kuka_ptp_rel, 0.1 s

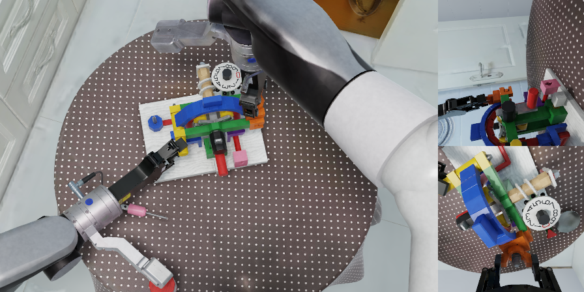R joints 105 0 -125 -49 45 54 72, 513 -41 181, -2 -10 -99, 97 -23 0, 43. L joints -35 58 81 -102 41 10 22, 435 81 122, 70 -70 -13, -3 16 -99, 16. Camera 123 -6 1075, 32 2 -95, 6 -100 0

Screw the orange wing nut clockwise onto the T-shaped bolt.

R: PTP_REL {A1 0.21, A2 -0.50, A3 -1.06, A4 0.61, A5 2.45, A6 1.95, A7 -1.00}
R: GRIP(0.0)
L: GRIP(0.0)
